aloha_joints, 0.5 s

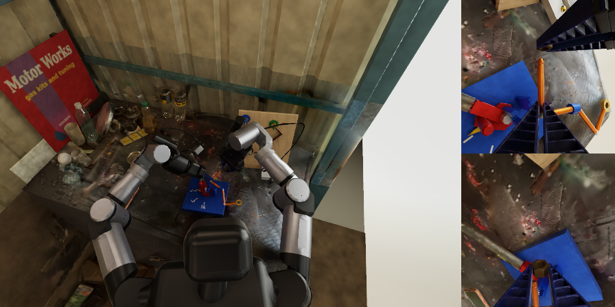R joints -104 -40 58 -53 -94 89 -8, 529 -62 135, 22 23 -95, -65 -69 -32, 21. L joints -90 51 -58 -65 125 72 91, 479 4 135, 4 -73 -68, -56 -58 59, 7. Camera -115 -40 1040, 63 -4 -78, -6 -100 0
[-1.574, 0.898, -1.020, -1.135, 2.174, 1.259, 1.588, 0.07, -1.810, -0.706, 1.007, -0.918, -1.649, 1.549, -0.140, 0.20]

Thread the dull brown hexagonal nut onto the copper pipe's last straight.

[-1.574, 0.898, -1.020, -1.135, 2.174, 1.259, 1.588, 0.00, -1.812, -0.697, 1.007, -0.925, -1.644, 1.535, -0.118, 0.00]
